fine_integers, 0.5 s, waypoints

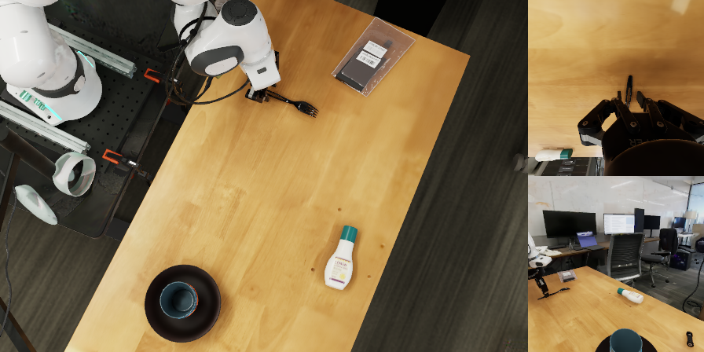R 401 239 22, 19 0 -98, -2 100 0, 40. Camera 648 -285 1420, -11 22 -97, 90 44 0
40087,23940,2248,-363,29467,27,4024

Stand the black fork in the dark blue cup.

40540,24182,619,-326,29419,0,3962
